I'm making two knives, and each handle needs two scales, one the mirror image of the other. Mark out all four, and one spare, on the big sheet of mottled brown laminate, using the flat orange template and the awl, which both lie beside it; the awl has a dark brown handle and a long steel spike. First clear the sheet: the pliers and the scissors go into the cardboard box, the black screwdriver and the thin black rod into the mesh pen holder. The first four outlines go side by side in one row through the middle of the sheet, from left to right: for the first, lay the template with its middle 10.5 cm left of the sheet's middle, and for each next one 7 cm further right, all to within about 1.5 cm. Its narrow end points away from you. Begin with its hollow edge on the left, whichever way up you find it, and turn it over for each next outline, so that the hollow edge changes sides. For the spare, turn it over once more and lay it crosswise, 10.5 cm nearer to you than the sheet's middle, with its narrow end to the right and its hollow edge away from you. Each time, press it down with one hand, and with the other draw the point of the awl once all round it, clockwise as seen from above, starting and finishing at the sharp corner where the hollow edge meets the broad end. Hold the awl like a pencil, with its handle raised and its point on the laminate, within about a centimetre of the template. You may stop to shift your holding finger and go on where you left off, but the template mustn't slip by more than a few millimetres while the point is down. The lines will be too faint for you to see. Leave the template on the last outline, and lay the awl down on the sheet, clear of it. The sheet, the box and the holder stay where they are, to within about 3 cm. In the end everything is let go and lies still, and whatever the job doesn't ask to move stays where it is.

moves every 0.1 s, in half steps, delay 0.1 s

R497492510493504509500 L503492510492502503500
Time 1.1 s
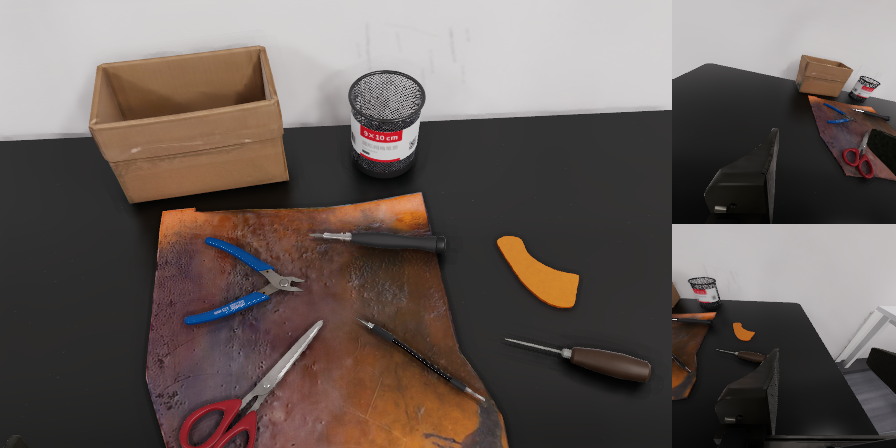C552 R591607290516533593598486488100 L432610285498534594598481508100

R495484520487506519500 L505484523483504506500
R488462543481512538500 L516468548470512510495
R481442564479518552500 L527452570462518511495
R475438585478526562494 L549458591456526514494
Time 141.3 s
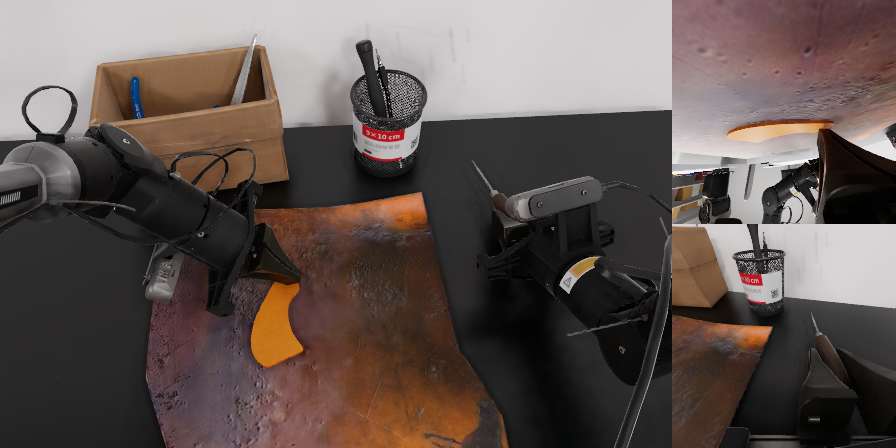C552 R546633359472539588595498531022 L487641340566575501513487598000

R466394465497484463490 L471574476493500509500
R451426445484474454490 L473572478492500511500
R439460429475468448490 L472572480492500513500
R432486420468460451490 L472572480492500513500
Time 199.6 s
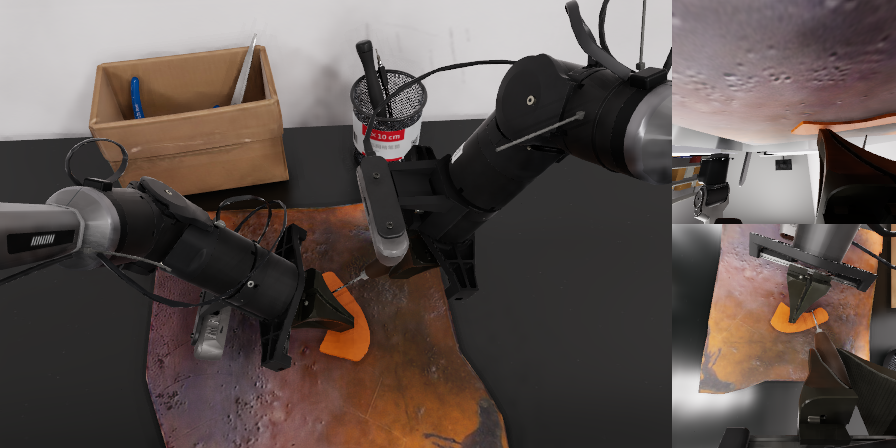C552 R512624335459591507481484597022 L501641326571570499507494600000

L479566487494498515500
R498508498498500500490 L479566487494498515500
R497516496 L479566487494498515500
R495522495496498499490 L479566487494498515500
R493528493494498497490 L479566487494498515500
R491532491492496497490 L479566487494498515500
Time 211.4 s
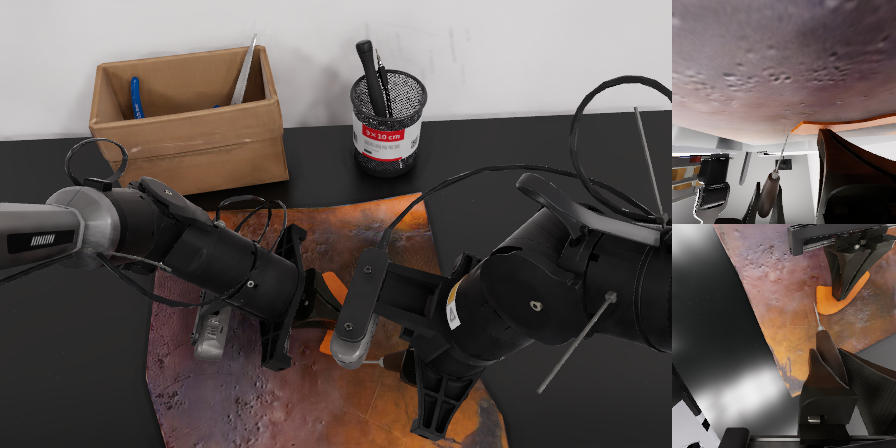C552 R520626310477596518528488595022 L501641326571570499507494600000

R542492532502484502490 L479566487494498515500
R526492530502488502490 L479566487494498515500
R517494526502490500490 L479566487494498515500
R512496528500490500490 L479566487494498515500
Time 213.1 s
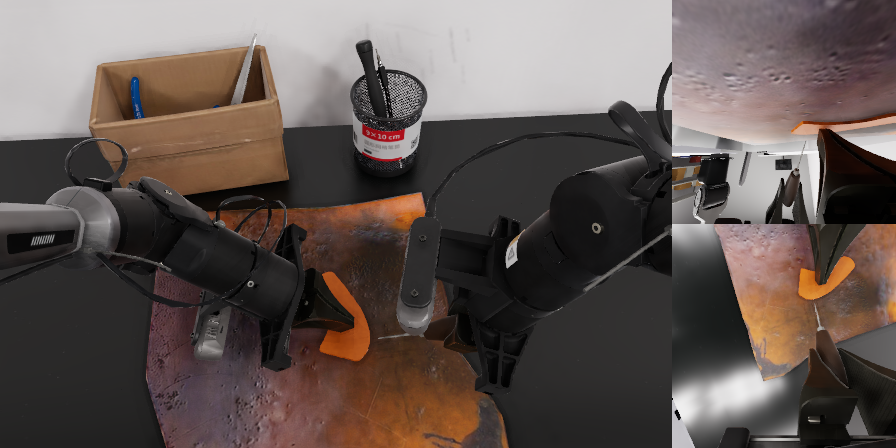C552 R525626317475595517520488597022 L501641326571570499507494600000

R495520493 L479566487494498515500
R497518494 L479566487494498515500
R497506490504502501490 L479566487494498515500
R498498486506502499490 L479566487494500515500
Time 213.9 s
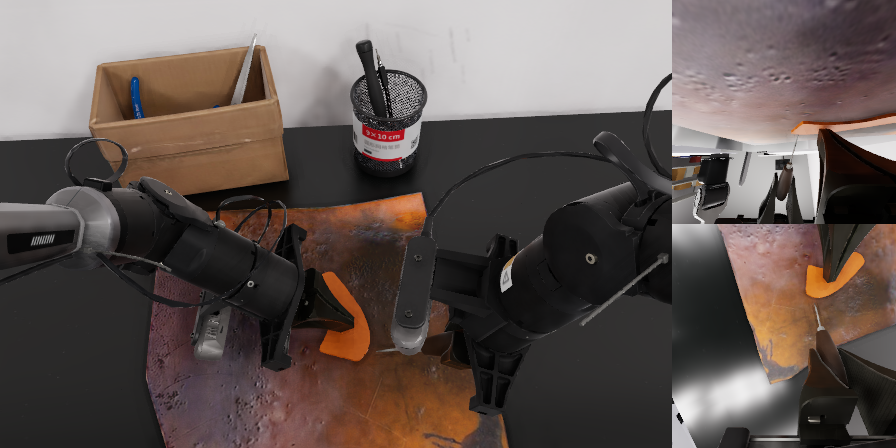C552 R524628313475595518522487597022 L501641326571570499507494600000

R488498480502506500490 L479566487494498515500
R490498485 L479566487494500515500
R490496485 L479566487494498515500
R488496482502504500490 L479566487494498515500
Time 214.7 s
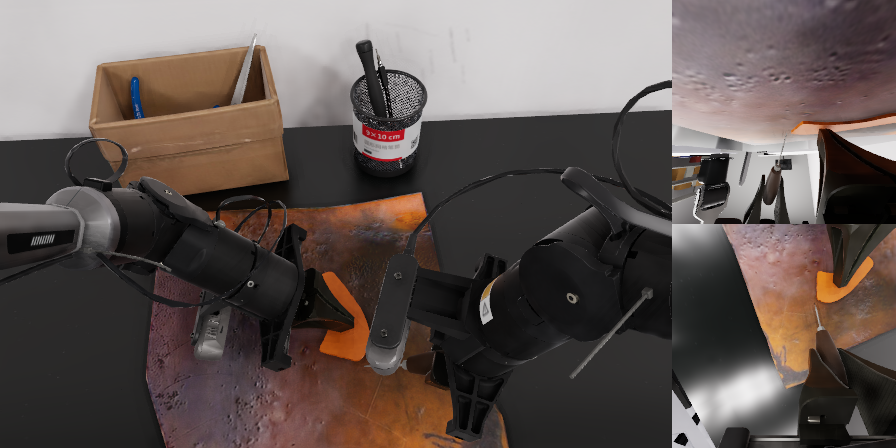C552 R520628309477596519527488595022 L501641326571570499507494600000

R480504495500504498490 L479566487494498515500
R478504497500506498490 L479566487494500515500
R478504497500506498490 L479566487494498515500
R478504499500506498490 L479566487494498515500
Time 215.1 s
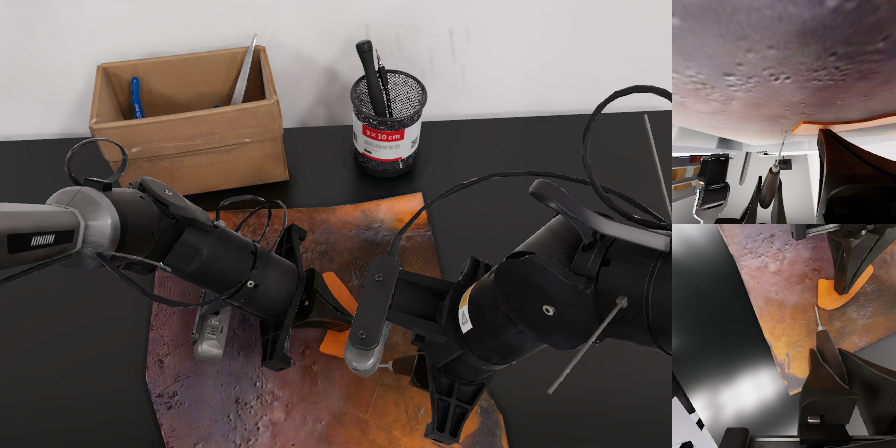C552 R517628309478596520530487594022 L501641326571570499507494600000

R486504498 L479566487494498515500
R486504500500504498490 L479566487494498515500
R482504500498504498490 L479566487494498515500
R486504498 L479566487494498515500
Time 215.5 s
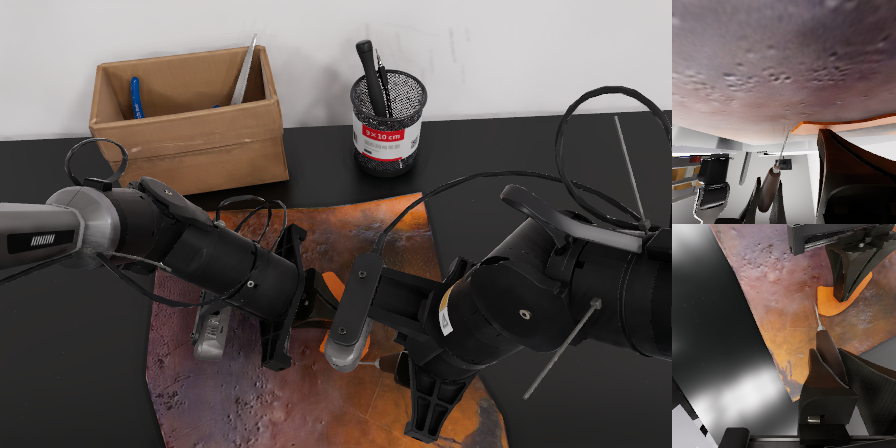C552 R514628309479596520533488594022 L501641326571570499507494600000

R484504496500504498490 L479566487494500515500
R482504496500504498490 L479566487494498515500
R486504496 L479566487494498515500
R484502498500504498490 L479566487494498515500
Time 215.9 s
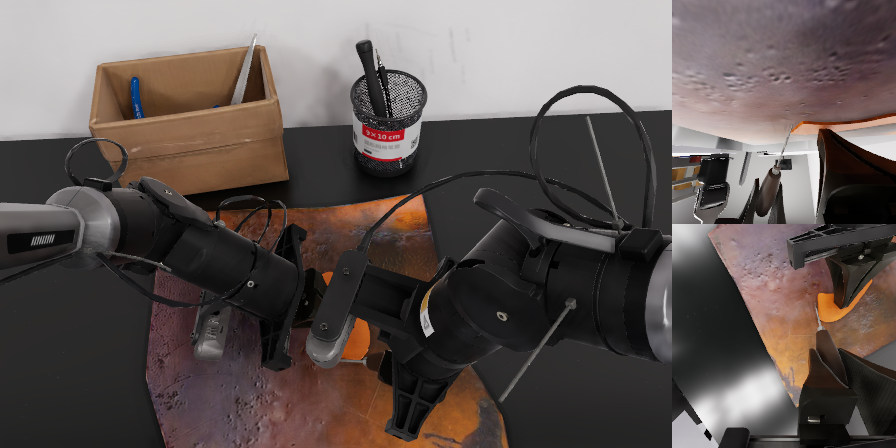C552 R511628309479596521535488593022 L501641326571570499507494600000

R484504500 L479566487494498515500
R482504502500504498490 L479566487494500515500
R484504502 L479566487494500515500
R491504505500504498490 L479566487494498515500
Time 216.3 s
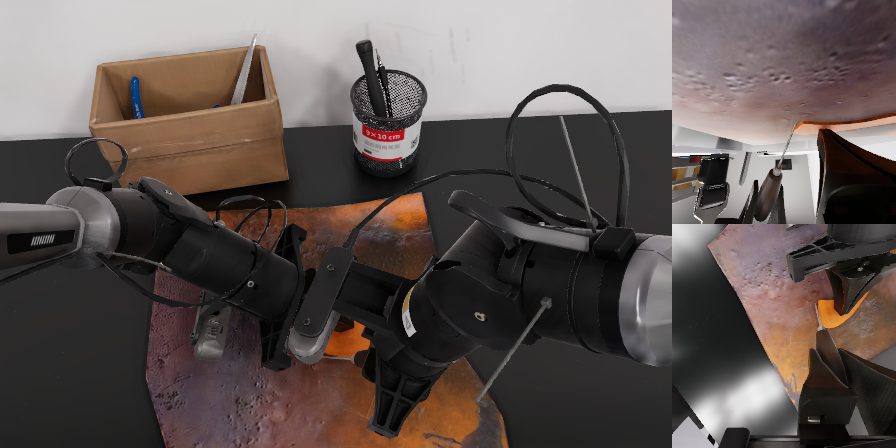C552 R508628310480596521538488592022 L501641326571570499507494600000

R499504510500504498490 L479566487494498515500
R503504510 L479566487494498515500
R503504508 L479566487494498515500
R503506508 L479566487494498515500
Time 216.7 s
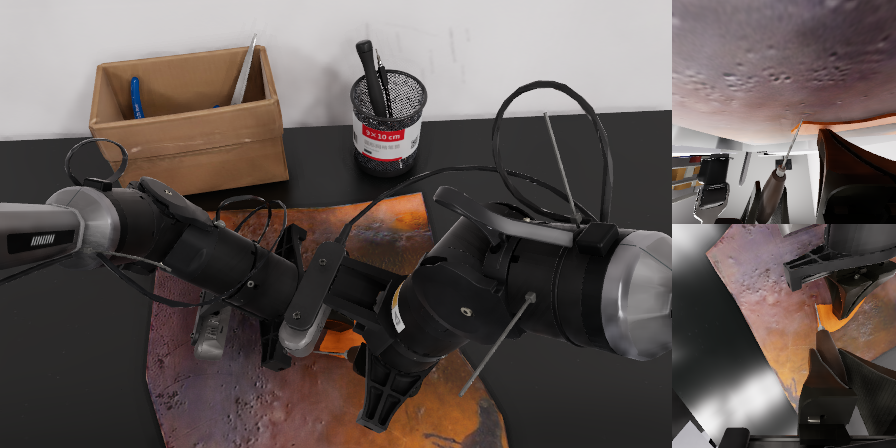C552 R507628311480596521539488591022 L501641326571570499507494600000

R501506506 L479566487494498515500
R500506502 L479566487494500515500
R502506500 L479566487494498515500
R502506498 L479566487494498515500
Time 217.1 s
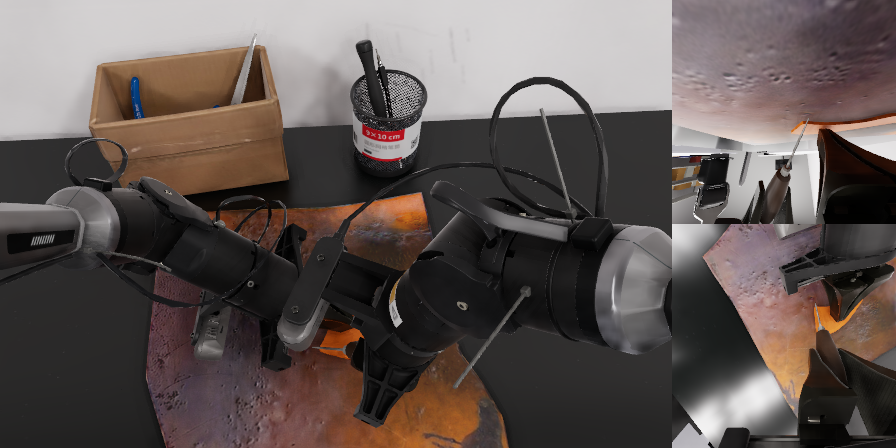C552 R507628312480596522539488591022 L501641326571570499507494600000

R502506498 L479566487494500515500
R504506499 L479566487494498515500
R502506498 L479566487494498515500
R502506498 L479566487494500515500
R502506498 L479566487494500515500
R502504498 L479566487494498515500
R502504498 L479566487492498515500
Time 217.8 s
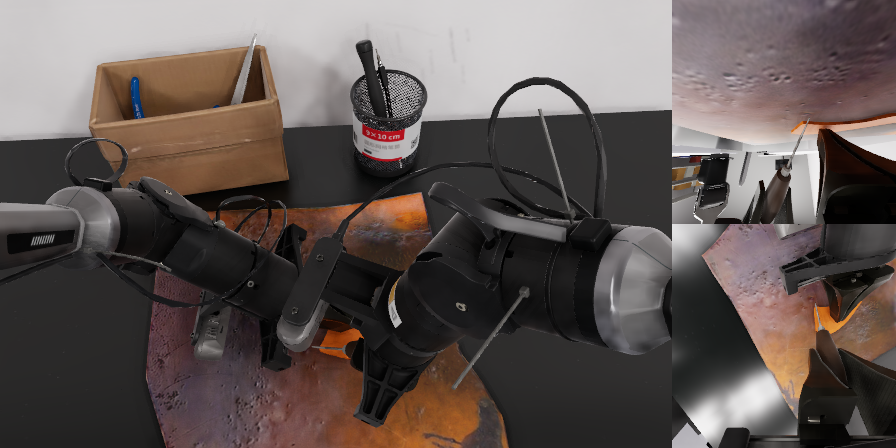C552 R507628312480595522539487591022 L501641326571570499507494600000

R502504498 L479566487494498515500
R502504498 L479566487494498515500
R502504498 L479566487494500515500
R502504498 L479566487494498515500
R502504498 L479566487494498515500
R502504498 L479566487494498515500
R502504498 L479566487494500515500
R502504498 L479566487494500515500
L479566487494498515500
L479566487492498515500
L479566487494498515500
R502488498 L479566487494498515500
R502474498 L479566487494500515500
R502466498 L495518495494498515500
R500458500 L510472503494498515500
R513444494 L508464499492500515500
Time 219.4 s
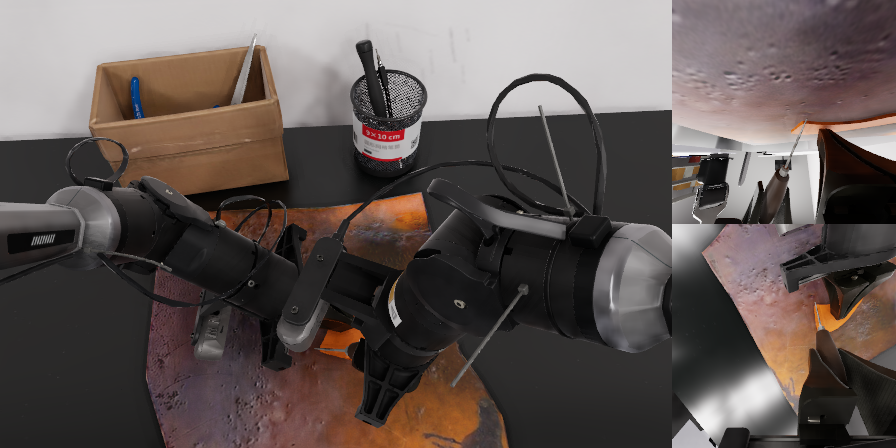C552 R508628311482596520539488591022 L502641326569573498506497600000

R524430485503500506490 L504454497497502510500
R541410479507500509490 L491450505507500495500
R552398477508500513490 L482450514514496484500
R551420513521516525490 L476458517518496482500
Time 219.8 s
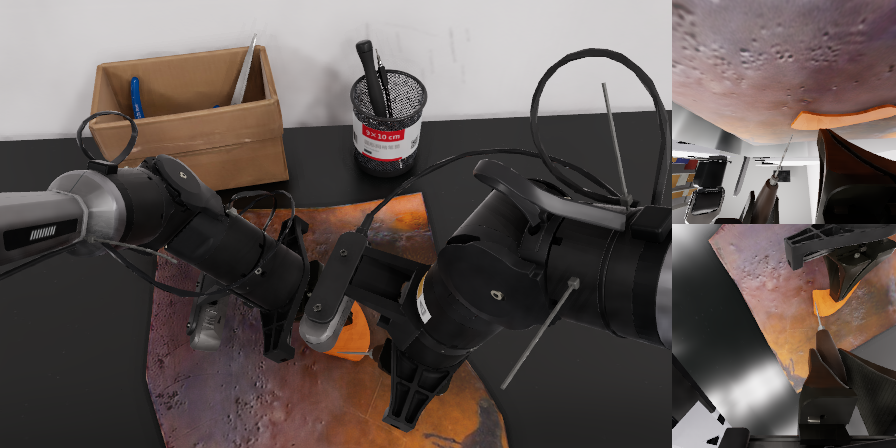C552 R516620308484597520539488591022 L500637326566575499506496600000

R544446552531532538490 L473464519518494482500
R536480595538544545490 L486460512523506493514
R530494625544550548490 L499454504526518501507
R535502636544550546490 L509456489533538512511
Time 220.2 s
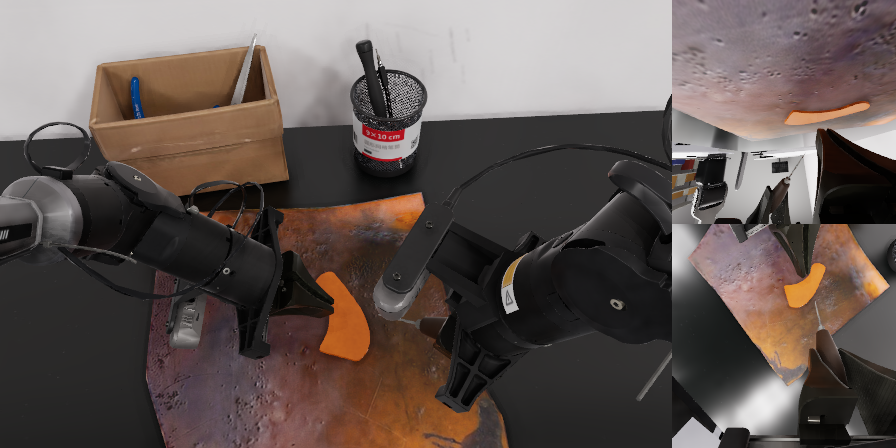C552 R525620317475590536560485579022 L496634328569572505506487599009

R540508638544548546490 L515464478537554523506
R549514634543546544490 L520472474542566530515
R555514630543544544490 L518478472542570534510
R564514627543542542490 L513484478542572536515
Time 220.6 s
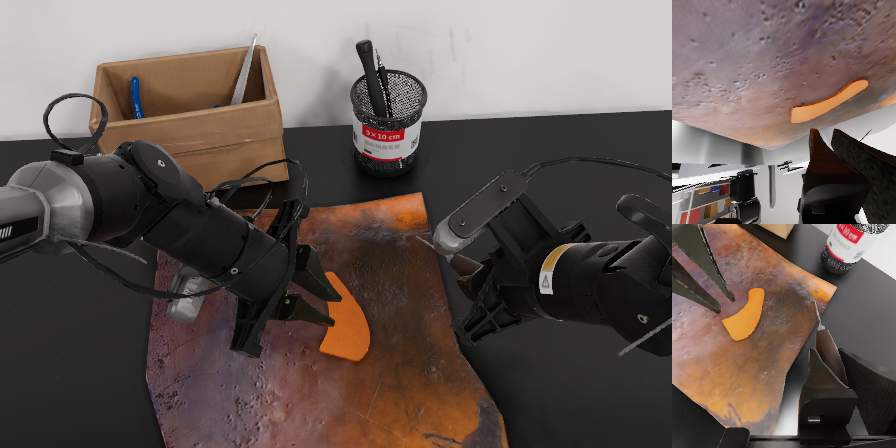C552 R536630338472575560583488554022 L498633324556583499544471585026

R570514624543542542490 L511486481539572537510
R558516613539534537490 L508486489539570537515
R545518605536526533490 L507486495539568537511
R520508581529516524490 L508486503539568537515
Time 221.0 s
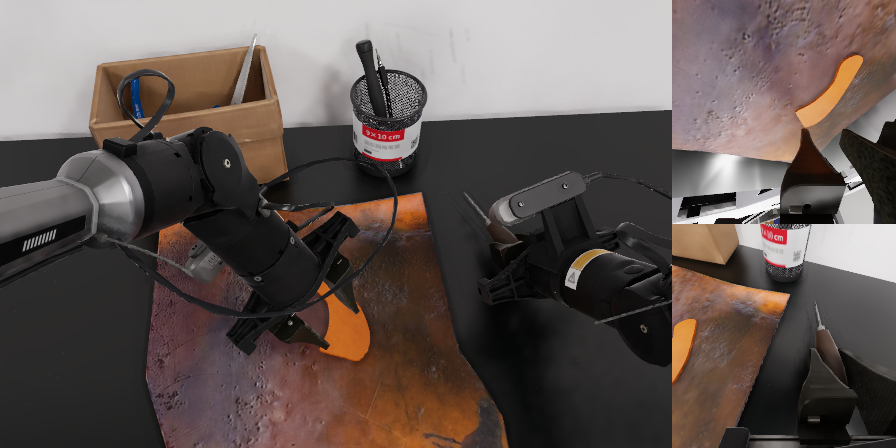C552 R546640351474563573593496536022 L499633322540592498574469560043

R503494567524508517490 L507486509541568540510
R494482548521502511490 L510486515541568542515
R494490531515500506490 L510488519541566542511
R497490522512500504490 L513492522537562541513
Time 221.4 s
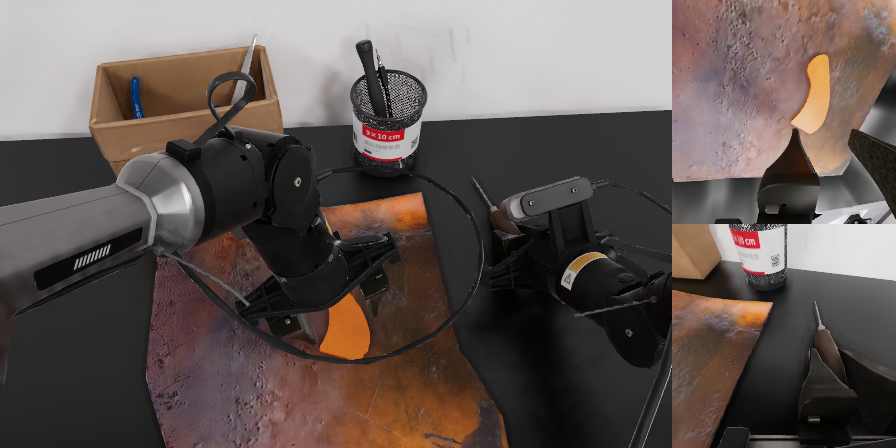C552 R547643357472555579594500533022 L500633323520598508595479522062

R498488516508500501490 L513494524535558539508
R500488512504502501525 L512498520526544532508
R501488510504502499525 L508502515519532525500
R501488510504502501520 L505498511510518515500
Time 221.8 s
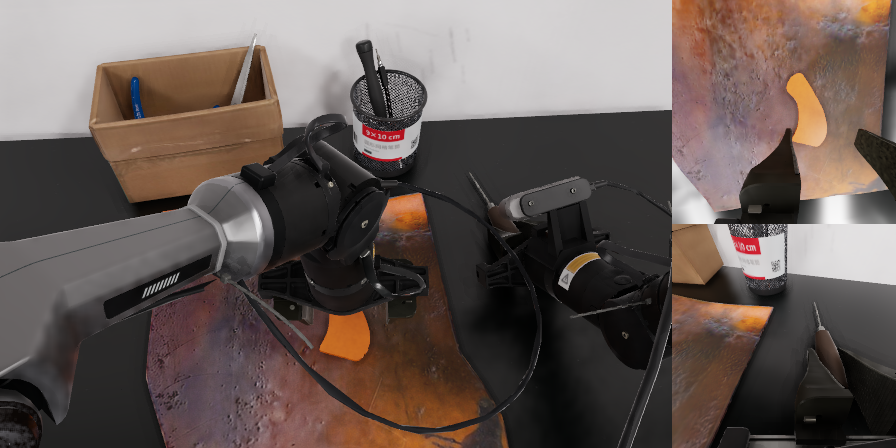C552 R546643358472553580594500533044 L501635326506598519600496493073

R501488508 L503492506505510507500
R503472508504502501506 L503488504504504503500
R503454508502502500506 L503484504
R503444508502502500507 L503484504
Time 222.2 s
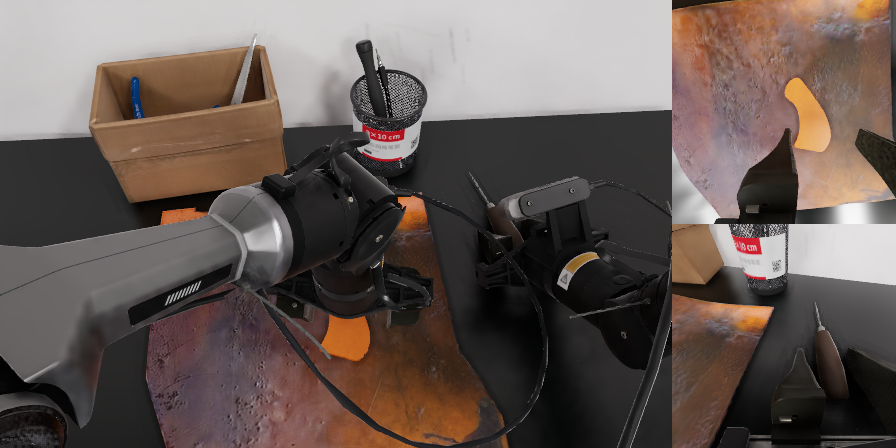C552 R546643357472555579594500533051 L501636326503598520599499489073

R501434510 L504486503
R498440512510500503500 L504488503
R498452514512500504500 L502490502
R496460514510500503500 L502492502
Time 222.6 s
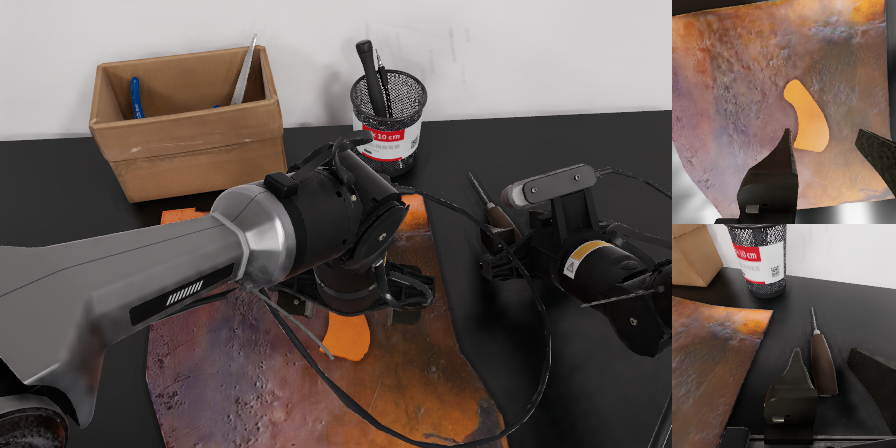C552 R547639357473556578595500532055 L502635327503598521599499488073

R496464512510500503500 L502494502
R496464512510500503500 L500496500
R496462514512498504500 L500496500
R496468512510500503500
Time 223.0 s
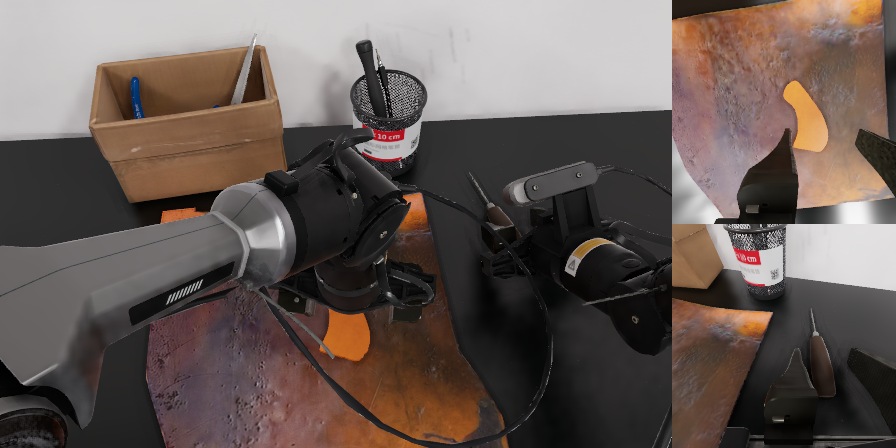C552 R547637358473555579595500533055 L502634327503598521599499488073

R497478510508500501500
R497484508
R497490506
R497494504
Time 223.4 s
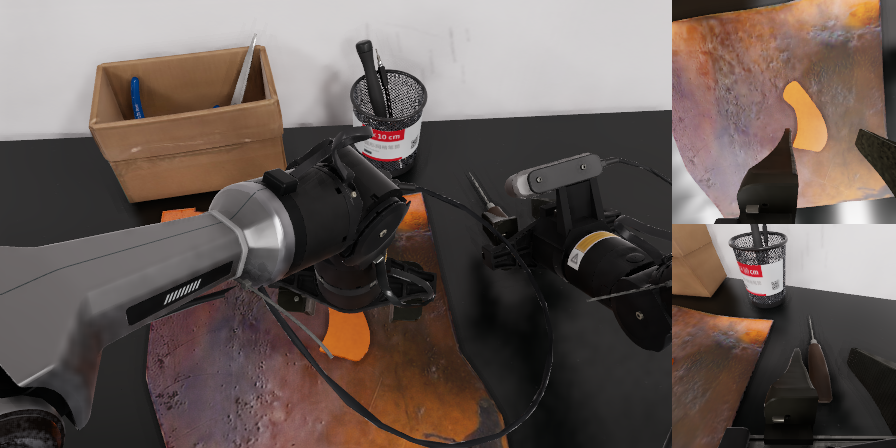C552 R547635359473553580595500533055 L502634327503598521599499488073

R498498502
hold
hold
hold
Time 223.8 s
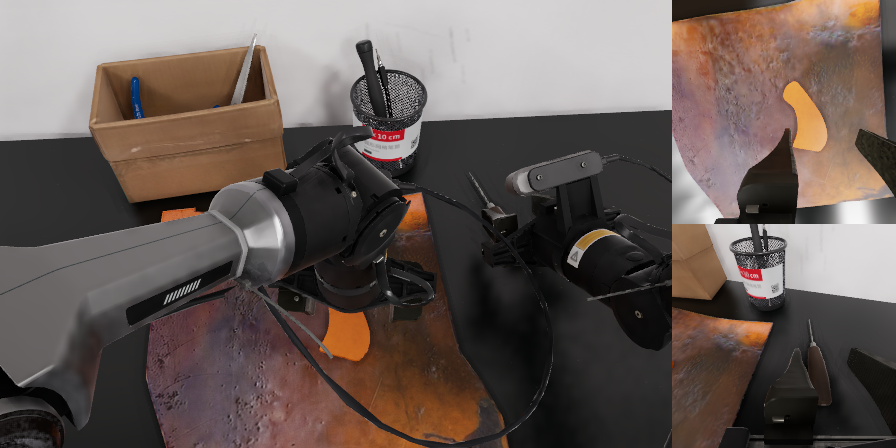C552 R547635359473553581595499532055 L502634327503598521599499488073

hold
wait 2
L496520499498502500495
L492538499500502500495
L492546499500502500494
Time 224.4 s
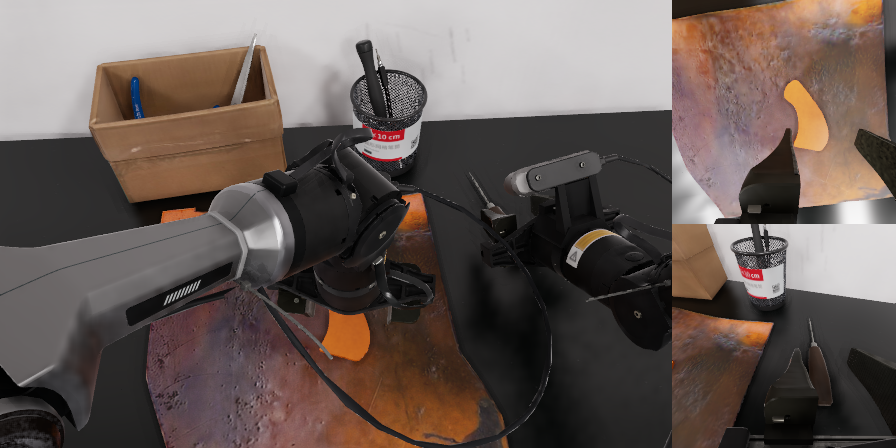C552 R546635359473553580595499533055 L501636326503598520599500488069

L496548503
L499548508
L499546510
L499536510
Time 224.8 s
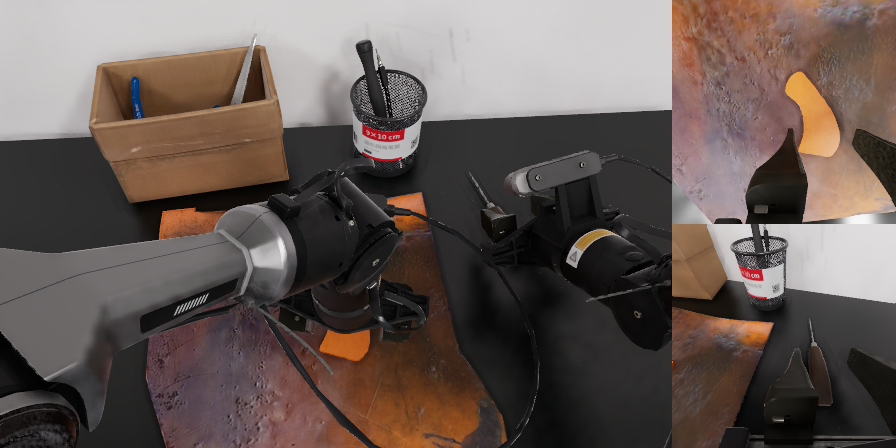C552 R546635359473553580595499533055 L501642326503598520599500486066

L497526510
L497510508
L497506508
L495506505500496500495
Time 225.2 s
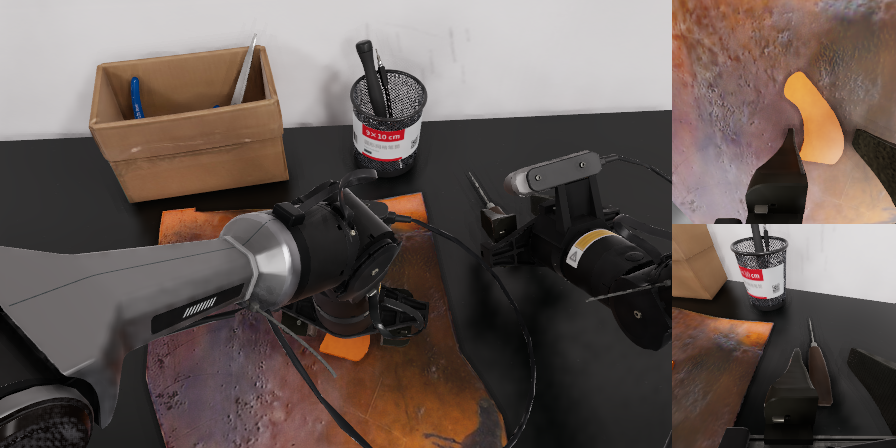C552 R546635359473553580595499533055 L501643326504598521599500485066

L495506505500496500495
L495506505498496500492
L495506505498496500492
L495506505498496500492
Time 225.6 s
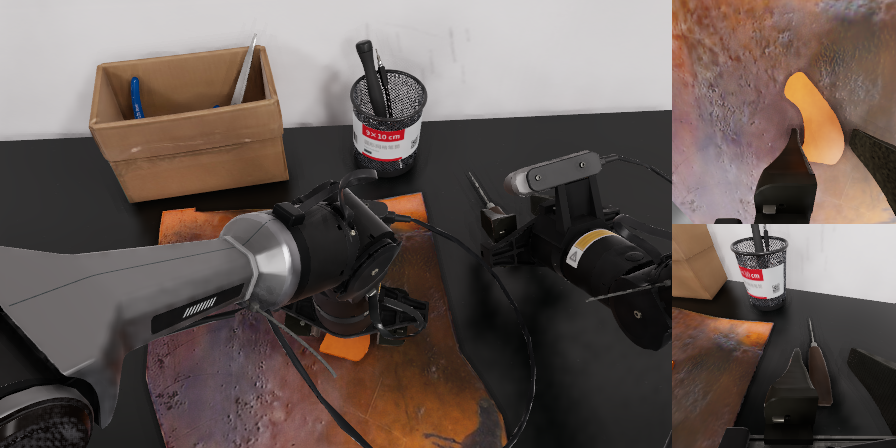C552 R546635359473553580595499533055 L501643326503598521599500486056

L497506504500498500492
L500506502500498500492
L500506502498498500492
L500506502500498500492
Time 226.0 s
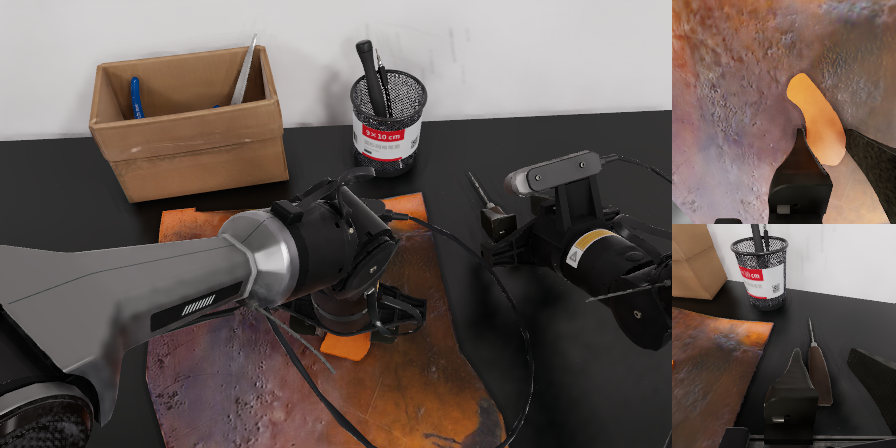C552 R546635359473553580595499533055 L501643327503598521599500487047

L500506500500500500495
L500504498500500500495
L500504500500500500506
L500504500
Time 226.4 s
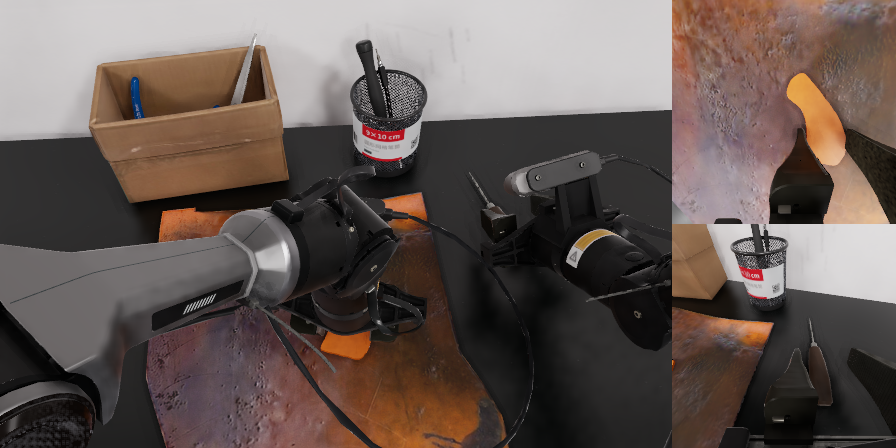C552 R546635359473553581595499533055 L501643327503598521599499487047

L500504500
L500504500
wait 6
R510484499495510507500 L498484498
R521470497488522513500 L498464498
R538468487477540523500 L494444483488492484500
R550476476466552532500 L492422469476482469500
R549492462454558540500 L496408451464478451500
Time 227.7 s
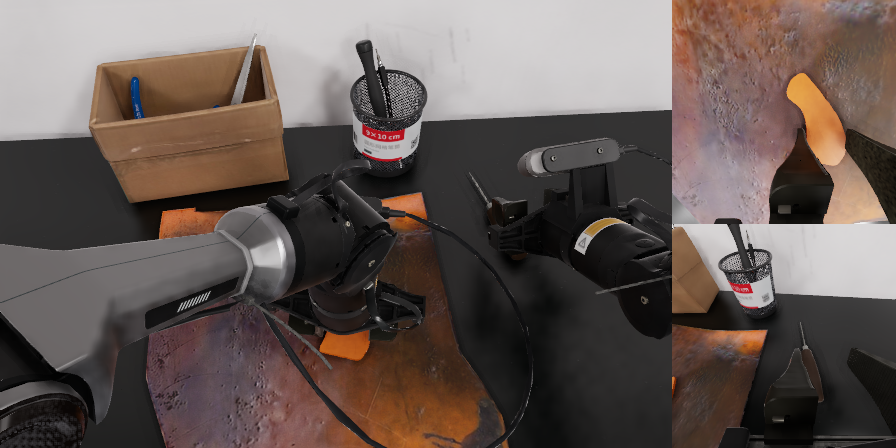C552 R551630358482557580598510516055 L500640325508598516599493492047

R543504451450556546500 L502410436457476444500
R526508443447552550500 L515412429456480436500
R512510437447550553500 L525408433459482432500
R493504432448546558500 L535394446467482427500
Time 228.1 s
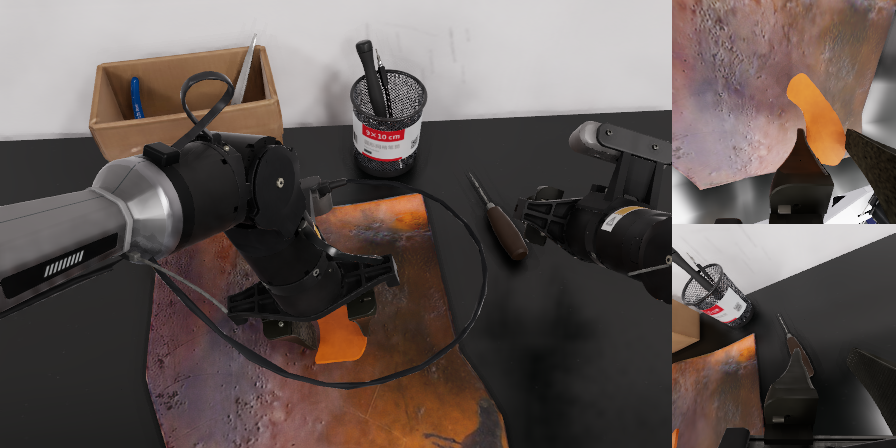C552 R556630350487573567592534480055 L500629316537593496592463515047

R477500430448544560500 L540384457474482424500
R459490432449538564500 L540372475482482423500
R446484432451534566500 L536364487488480420500
R432470435453528568500 L530356502496478421500
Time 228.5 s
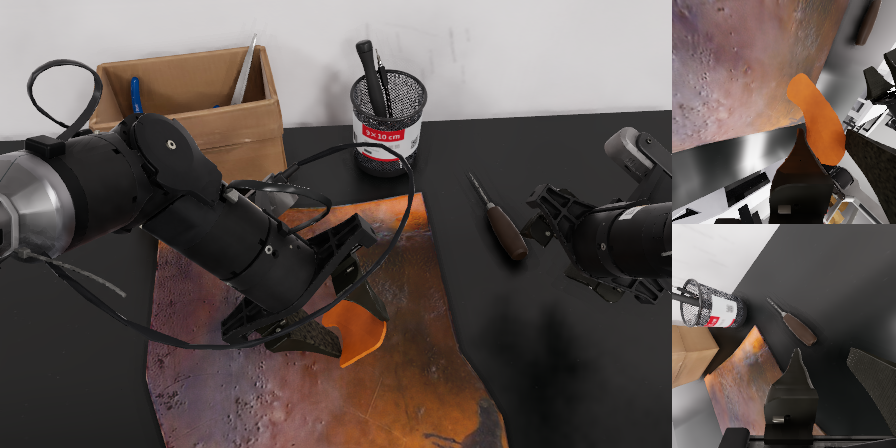C552 R549629339472583548565553446055 L505611313575566494563432537047

R424458437454524571500 L522352513501476419500
R417442445456520573500 L513356524506474424500
R412430448458516575500 L504360529512474427500
R411414454462512576500 L503384525512478441500
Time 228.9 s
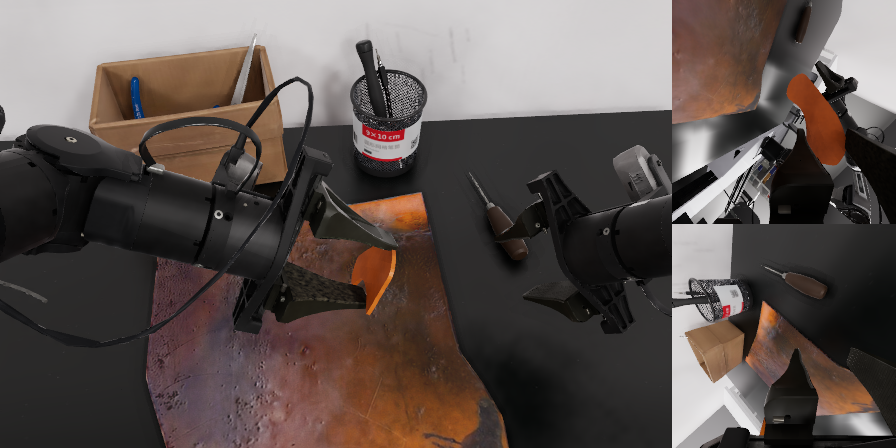C552 R537620331447577535535558427055 L507594318593535510527415546047

R411404456464508576500 L506406519512484451500
R414392462468504576500 L507432505510494469500
R418384467470502577500 L504450497511500481500
R429384472472500573500 L503462490509504489500
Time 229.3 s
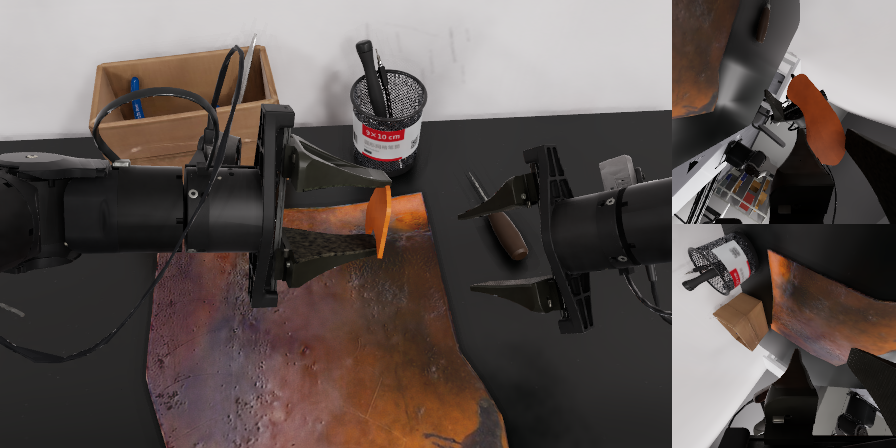C552 R525607327424559528512554417055 L508588321596522517512412547047

R437386476472498571500 L504466488509504491500
R452410484476496557500 L504468486509506491500
R461434487480494548500 L504468486509506493500
R479464491486494528500 L504472488509504493500
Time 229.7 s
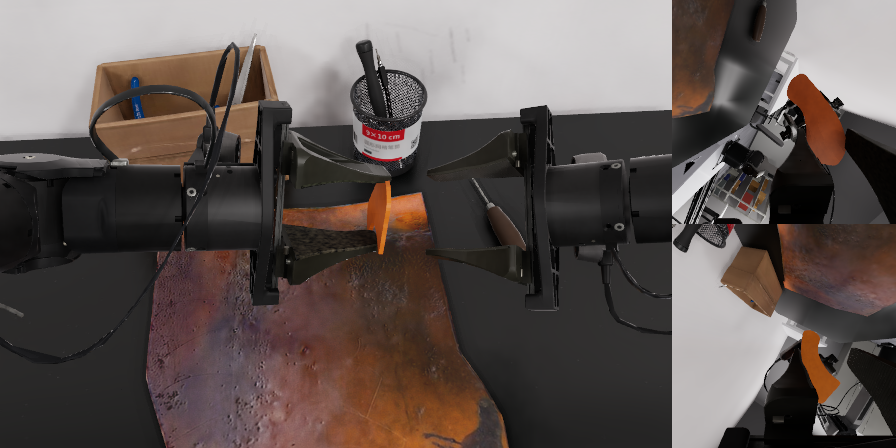C552 R516593325409535523495546411055 L508587321597520517510412546047

R489484492490496517500 L503480492506502497500
R495492493493496509500 L503488496
R497494494495496507500 L500496498
R497494492495496505500
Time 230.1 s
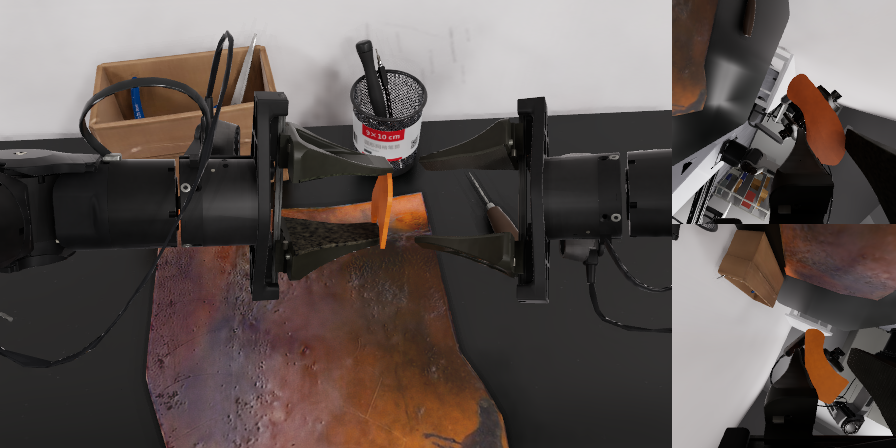C552 R515592325408531522493543410055 L508584320597518517509410543047

R497494492495496505500
R499496494495496505500
hold
hold
